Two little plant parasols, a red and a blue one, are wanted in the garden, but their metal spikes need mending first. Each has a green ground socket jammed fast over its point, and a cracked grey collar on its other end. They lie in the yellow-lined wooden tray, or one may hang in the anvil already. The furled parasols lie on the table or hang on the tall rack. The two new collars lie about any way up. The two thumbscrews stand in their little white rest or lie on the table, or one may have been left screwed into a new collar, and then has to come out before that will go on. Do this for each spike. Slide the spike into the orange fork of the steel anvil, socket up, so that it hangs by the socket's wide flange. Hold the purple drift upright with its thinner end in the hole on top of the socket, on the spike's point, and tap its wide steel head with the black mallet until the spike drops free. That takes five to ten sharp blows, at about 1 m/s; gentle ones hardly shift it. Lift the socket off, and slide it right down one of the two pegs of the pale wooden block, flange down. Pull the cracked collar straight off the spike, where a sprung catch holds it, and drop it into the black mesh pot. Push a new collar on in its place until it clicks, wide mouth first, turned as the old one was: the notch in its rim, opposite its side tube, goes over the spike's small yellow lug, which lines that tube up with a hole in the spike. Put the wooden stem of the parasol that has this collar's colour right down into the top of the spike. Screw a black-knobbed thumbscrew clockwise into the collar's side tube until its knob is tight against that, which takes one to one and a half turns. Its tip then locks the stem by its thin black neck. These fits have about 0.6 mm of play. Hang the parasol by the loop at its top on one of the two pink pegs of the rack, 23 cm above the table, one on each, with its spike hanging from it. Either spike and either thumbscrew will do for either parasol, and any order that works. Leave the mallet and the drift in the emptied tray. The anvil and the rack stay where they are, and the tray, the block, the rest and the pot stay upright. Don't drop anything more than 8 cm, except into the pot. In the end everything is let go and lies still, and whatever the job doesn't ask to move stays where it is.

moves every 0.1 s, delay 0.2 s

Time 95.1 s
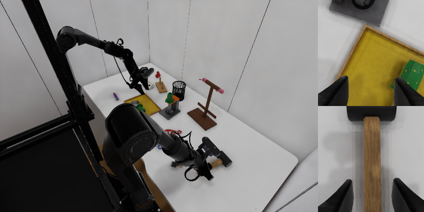C542 R547662334553580527547498412036 L481645436541590483450507414040

R496503498 L531490491493489492500
R497503498 L532490491493489492500
R497503498 L533490491493490492500
R498502499 L529491492494491493500
R498501500 L524494492495493495500
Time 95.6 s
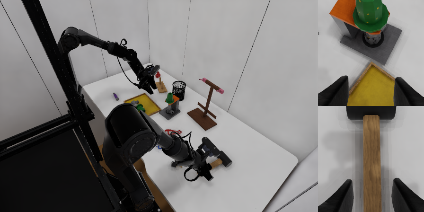C542 R547662334553581526547498412036 L493641432553583482463503407040

R499501500 L520495493496495496500
L516496494497496497500
L514497495498496497500
L512498496498497497500
L511499497498497498500
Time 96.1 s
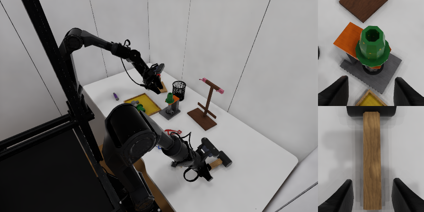C542 R546663333552581526547498412036 L503637429561577481471500404040

L510499498498497498500
L510498497499497498500
L509499498499498498500
L507500499
L504501500
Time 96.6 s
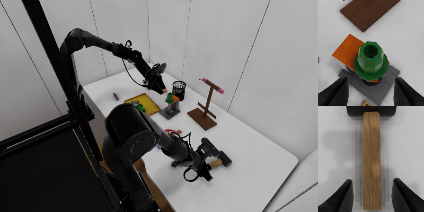C542 R546663333552581526547498412036 L506636427563575482474499403040

L503501500
L503501500
L503501501
L502501501
hold
hold
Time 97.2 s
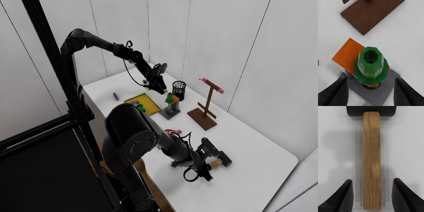C542 R546663333552581526547498412036 L507636427564575482474499403040

hold
hold
L501502500500501500517
L503504501500502500517
L509512500500505500508
L514517500501507501500
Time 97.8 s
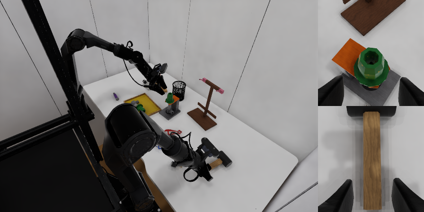C542 R546663333552581526547498412036 L508636427564574482475498403052

L512516501501507501500
L510514500500505501500
L507511498500504501500
L506510497
L503507498
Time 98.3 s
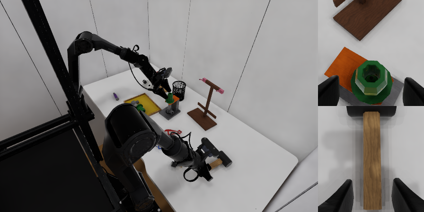C542 R546663333552581526547498412036 L513642426563574478468499405056

L503506498
L503506497
L504506497
L505506497
L506506498
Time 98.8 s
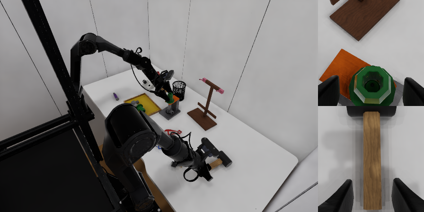C542 R546663333552581526547498412036 L515645425562575477467498406056

L504505498
L502503499
hold
hold
hold
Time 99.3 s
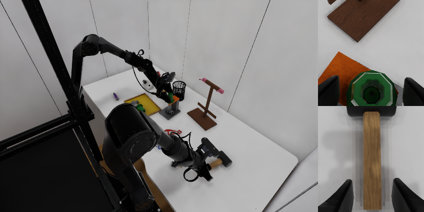C542 R546663333552581526547498412036 L517647425562575477467498406056

L500499499500501499460
L500499499500501499460
L499500500500500500460
L499501500500500500472
L499501500500500500472
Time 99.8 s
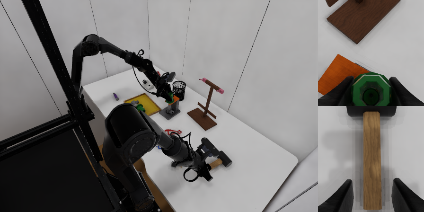C542 R546663333552581526547498412036 L517647424562574476466498406030

L499501500501500500472
L498494500
L498487500499499501490
L498482500
L499477499
L499475500
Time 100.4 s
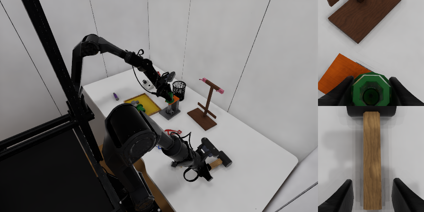C542 R546663333552581526547498412036 L517646425562575477467498406030

L499475501
L499474504
L499472508
L497477523499502501490
L496482536499504501490
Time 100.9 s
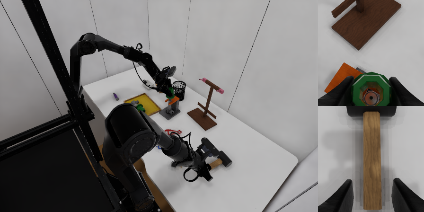C542 R546663333552581526547498412036 L518638425562575476467498406030

L496489534499505501490
L493499533501505501490
L490508533502504502490
L488511537504504502490
L491507528503503501490
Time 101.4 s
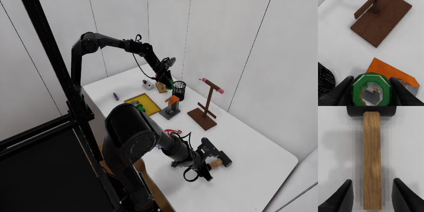C542 R546663333552581526547498412036 L517633437561575474463498407030

L492508528502500501490
L493510531500497501490
L492513535500496501490
L491514540499494501490
L492514541499493500490
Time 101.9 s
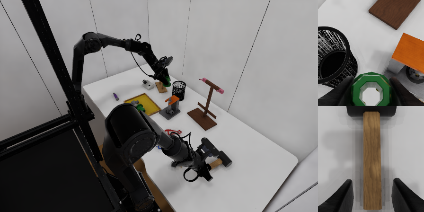C542 R546663333552581526547498412036 L513638450560577477463501407030

L493513540498493499490
L494512542498492498490
L495509541499492498490
L495507537499492498490
L496505531499494498490
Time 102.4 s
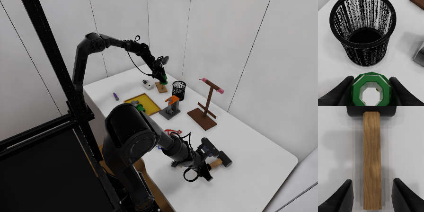C542 R546663333552581526547498412036 L510645466561577481472499404030

L498503522499496498490
L499503518500497498490
L500503515500498498490
L500504515
L500503514500498498490
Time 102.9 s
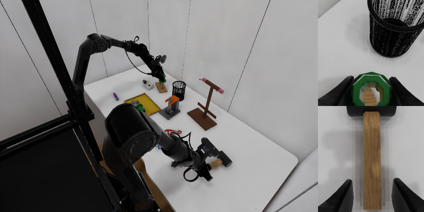C542 R546663333552581526547498412036 L508648476563576485479498402030

L500502512
L500502512500498499490
L500501511
L500501509
L499502508501498499490
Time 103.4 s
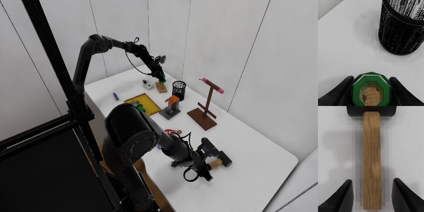C542 R546663333552581526547498412036 L508650480564576486480498402030

L500500506
L500500505
L498500503
L498500502
L498501502
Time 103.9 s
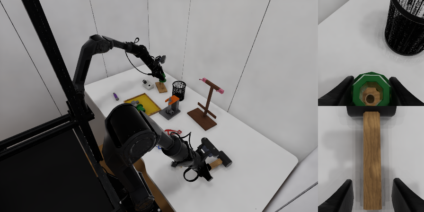C542 R546663333552581526547498412036 L509651481565575488482499402030

L498501502
L498501501
hold
hold
hold
hold
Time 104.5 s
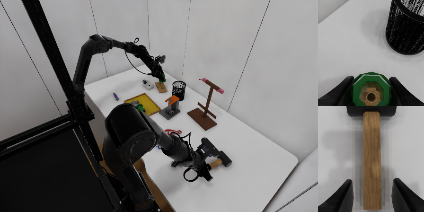C542 R546663333552581526547498412036 L508651482565575488482499402030

L501513499
L501524499499501500490
L501530499
L501528499
L502522499
L502513500
L502511499
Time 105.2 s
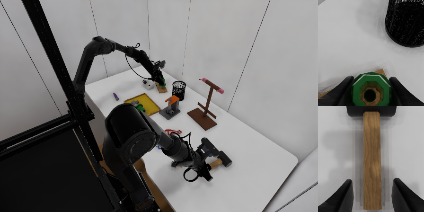C542 R546663333552581526547498412036 L508660481565575486482498402030

L502510498
L501510498
L501510498
L501510498499501500490
L502510498
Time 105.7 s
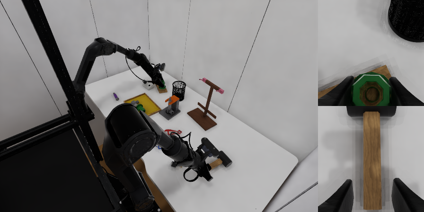C542 R546663333552581526547498412036 L508665482565575487482498402030

L502508498
L502504498
L502501499
hold
hold
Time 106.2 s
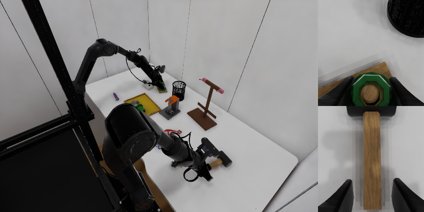C542 R546663333552581526547498412036 L508668481565575486482497402030

hold
hold
hold
R500500500500500500509 L501500500500500500516
R500500500500500500509 L500500500500500500516
L500500500500500500512
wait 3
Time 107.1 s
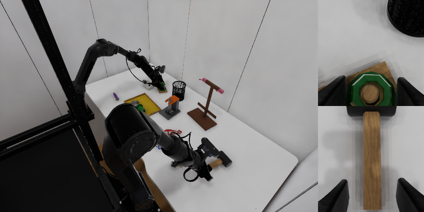C542 R546663333552581526547498412045 L508668481565575485481497402044

hold
R499501512498493502500 L496494501
R497502524496486504500 L492488502
R496502534494480506500 L490486502
R496501538494477506500 L488487501
R495501539494476506500 L487490499
R494501540495476505500 L487492497
R493500541497477505500 L485490497
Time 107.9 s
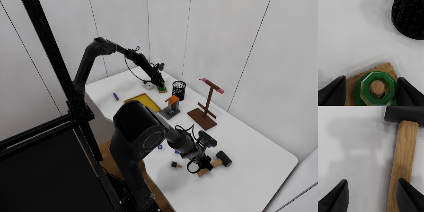C542 R545664344542585531565496424045 L507664483566574488483499402044

R493499542498477505500 L484489497
R492498542498477505500 L487492497
R492498542499476504500 L491496496
R491498541500476504500 L494499495
R490497541500476504500 L495500495
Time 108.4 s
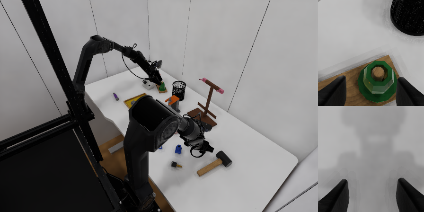C542 R543664360525589538586498449045 L503660484566574488482499402044

R488496542501476504500 L495500495
R487496541502476503500 L495499495
R486496540503476503500 L496500496
R485496539503476503500 L497500498
R484495538504476503500
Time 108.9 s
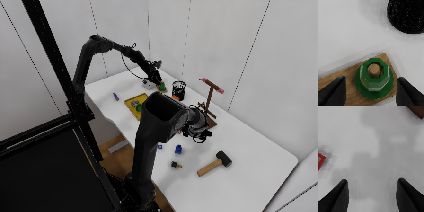C542 R541664375511589544597500476045 L503660483565574487482498402044

R483494538505476504500
R482493537506476503500
R481492536507476503500
R480491533507477503500
R480490531507478502500
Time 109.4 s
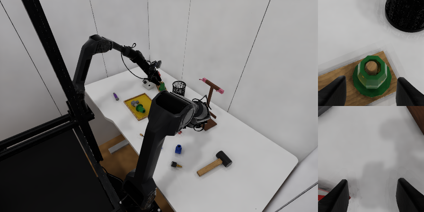C542 R536664392491586550599503512045 L502660482565575486481498402044

R480489530508479502500
R482489527508481502500
R484490523507483502500
R488492515505489502500
R489492512504491501500
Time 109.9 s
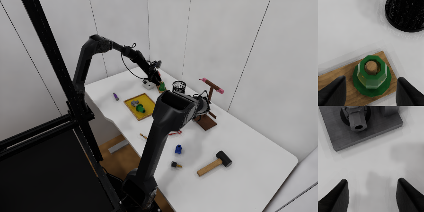C542 R530662404476581553592502539045 L502660482565575486481498402044

R490492511504492501500
R490491512505492501500
R491491511504492502500
R491492510504493502500
R491492509504493502500
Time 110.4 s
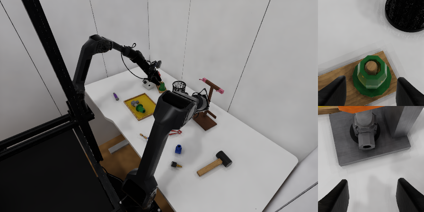C542 R527661409471579554587499549045 L502660482565575486481498402044

R491492509504493501500
R492492508503494501500
R494493506502496502500
R495493503502497502500
R496494502501498502500
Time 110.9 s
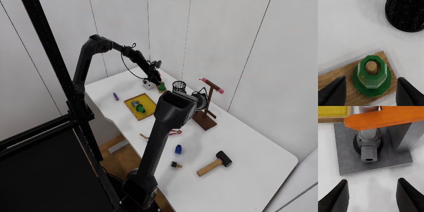C542 R525660412467577555584497554045 L502660482565575486481498402044

R496494502501498502500
R496494502
R497495501
R498497501
hold
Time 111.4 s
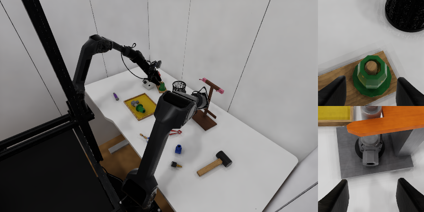C542 R524659412466576555583497556045 L502660482565575486481498402044

hold
hold
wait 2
R496509506
R493517512
R492521515
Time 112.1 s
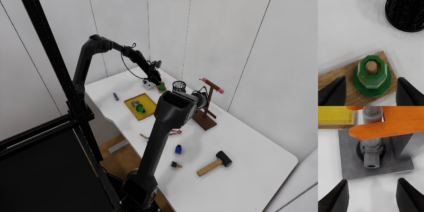C542 R524659413465576555583498556045 L502660482565575486481498402044

R495519514
R498515512
R501510510501501497500
R501508508
R501507507
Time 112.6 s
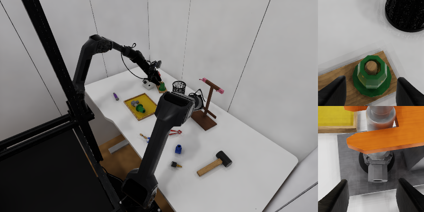C542 R519666417463575554582500557045 L502660482565575486481498402044

R501507507
R502507507
R502507507
R502507507
R502504505
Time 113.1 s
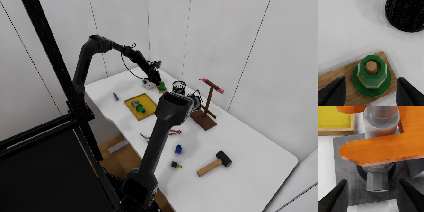C542 R518669419463576554582500557045 L502660482565575486481498402044

R503502503
R504501502
R505501502
R504501502
R504501502
R503501501
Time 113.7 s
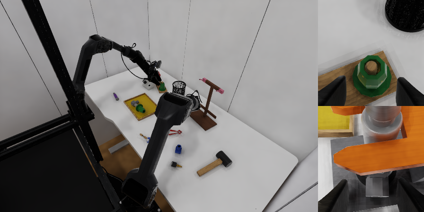C542 R518670420463576554582500557045 L502660482565575486481498402044

R502500500
hold
hold
hold
R500500500500500501460
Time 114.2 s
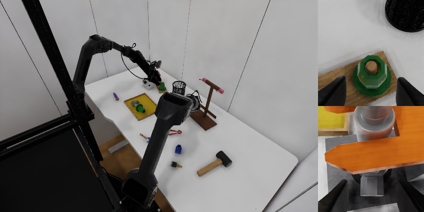C542 R519671421465576555583498556045 L502660482565575486481498402044

R500500500500500501460
R500500500500500500471
R500500499500500500482
R500500500500500500482
R500500500500500500482
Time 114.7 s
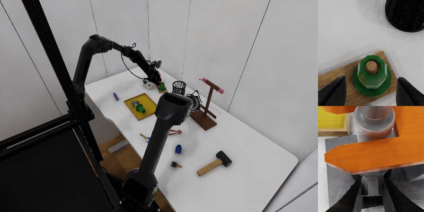C542 R519671421465576555583498556020 L502660482565575486481498402044

R496498496 L489495493492497501500
R491496492 L478490486485494501500
R487496488 L473486481481492502500
R484496487 L475485479480491502500
R483496486 L478484475479491502500
R483495486 L479484472477490502500
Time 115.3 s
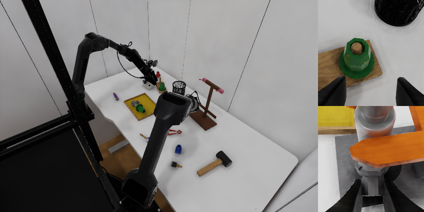C542 R516670418465576554583499556020 L495657478564574479487484402044

R480489482501499497490 L483483468477490503500
R477482479500499495490 L486482466477491504500
R484481483501497488490 L490480462477491505500
R492482489501496483490 L492480460477491505500
R499489494501497486490 L496486472484493503500
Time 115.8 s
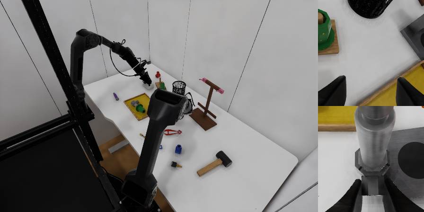C542 R508667411467577554582496557020 L486650467564569467501456410044

R502491496501497485490 L500488475488495503500
R502492496502497483490 L502488475489496503500
R501490497503495481490 L502485472488496504500
R500488497504494480490 L502485470488496504500
R499487498505494480490 L502483468489496504500
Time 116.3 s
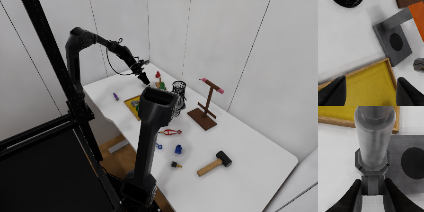C542 R507663409480582553575477563020 L484644456564566460513440421044

R498486498506494480490 L502482467489496504500
R497484498507493480490 L502482468490497503500
R497482499507493481490 L502482469490497503500
R496479499508492481490 L501482469491497503500
R496477499509492481490 L500480467491497504500
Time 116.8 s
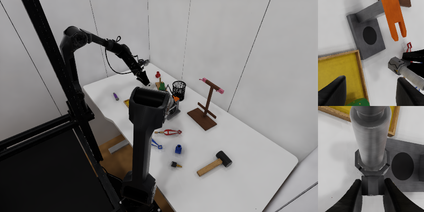C542 R505659408496582557558455568020 L484637445562564455521431431044

R495475499511492482490 L499480468491498503500
R495473499512492483490 L498481470492498503500
R494468499513492483490 L496482470493498503500
R493465499514491482490 L495481468493498503500
R492462498516491483490 L494482469493498503500
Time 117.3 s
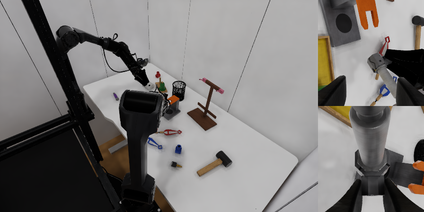C542 R502651407507574567536436568020 L484629433562562451527425439044

R492461497517490483490 L493484472493499503500
R491461497518490484490 L491485472493498504500
R489461497518489485490 L489485470493498504500
R486462496519489486490 L487486469493498505500
R484463495519489486490 L486487470493498505500
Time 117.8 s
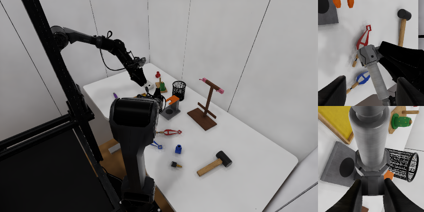C542 R499639406512560579511420559020 L481622423562560449531422446044

R484468495518489488490 L485490472493497506500
R485473496515490489490 L486493476494497506500
R487478497512492492490 L489496481495497505500
R487482497511492493490 L491500486496497505500
R487485496510492493490 L493501488497497504500
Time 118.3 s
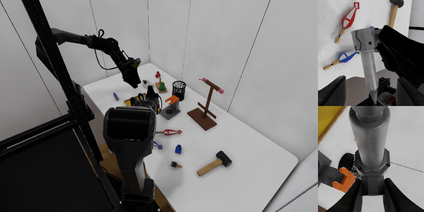C542 R494627404508540591487410541020 L474616411559558445539419457044

R487486496510493494490 L494502490497498504500
R488487497509494495490 L496502492498498503500
R489487498508494496490 L497502493498498503500
R491488498507495497490 L498501495499498502500
R492489498506496498490 L498502496499498502500
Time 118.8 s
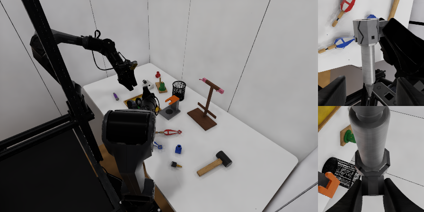C542 R490625402503531595476408531020 L470616406557559442545419462044

R493490498506496498490 L498502495499498502500
R494491499505497499490 L499502496
R496491499504498499490 L500502498
R497492500504499500490 L502502500
R497492500504499500490 L502501501
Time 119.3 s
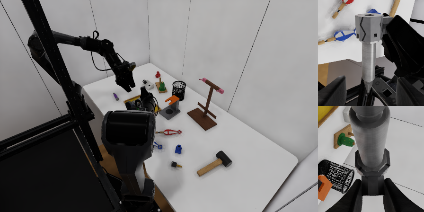C542 R488624402500528596472408527020 L469616403556559442548420465044

R497492500504499500490 L503501501
R498494500503499501490 L503501501
R499496500 L502501501
R499498499
hold
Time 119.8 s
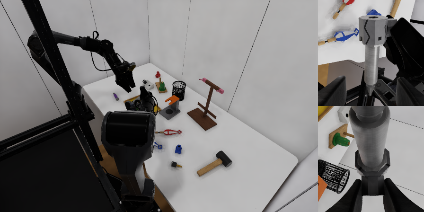C542 R487622402500526597471407524020 L469616403556559442548420465044

hold
hold
hold
L508507493
L514513488501499499500
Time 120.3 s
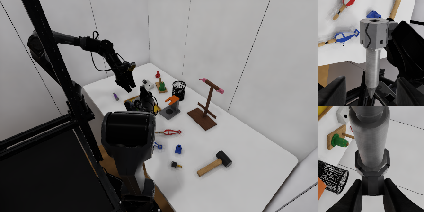C542 R487622402499525597472407524020 L469616404557559443548420465044

L517516486
L516514488500499498500
L513511490
L510508492
L508507493
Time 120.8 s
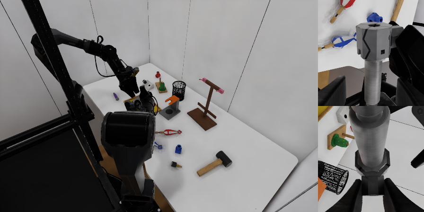C542 R487622402499525597472407524020 L474621399557560444548420463044

L507506494
L506506494
L506506495
L505506495
L504504495
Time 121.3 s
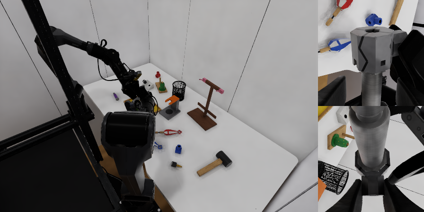C542 R487622402499525597472407524020 L477624396558560444547420463044

L503503497
L502501498
hold
hold
hold
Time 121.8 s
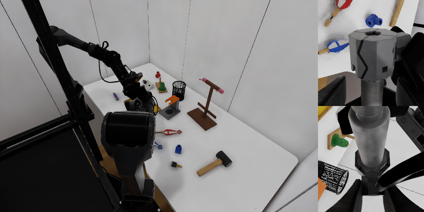C542 R487622402499525597472407524020 L478626395558560444547420463044

L501500499500500499460
L501500500500500499460
L500501500500500500472
L500500500500500500484
L500500500500500500484
L500500500500500500484
